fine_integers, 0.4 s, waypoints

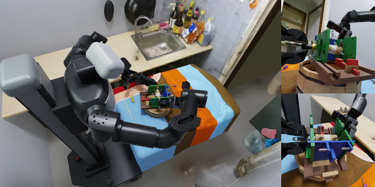R 392 -43 144, -44 58 -69, 70 -26 -67, 11. L 444 118 136, 62 -78 7, -3 -11 -99, 18. Camera 32 -555 1146, 23 53 -82, 92 -40 0
39213,-4272,14410,-20081,-11802,1157,1096,44351,11814,13647,-7080,17669,-19549,1785

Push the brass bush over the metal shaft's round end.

39211,-4277,14412,-20084,-11814,1154,0,44211,11632,13525,-7010,17806,-19396,0
